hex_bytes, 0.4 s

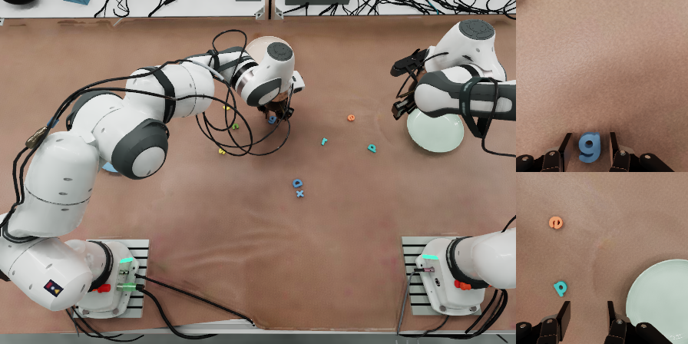R 450 872 484, -1 100 0, 91 1 42, 44. L 45 1015 547, 0 100 0, 91 0 -41, 44. Camera 1027, -1 95 32, 100 1 0

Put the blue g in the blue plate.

80080080080080080081A8087FB80180080080080F
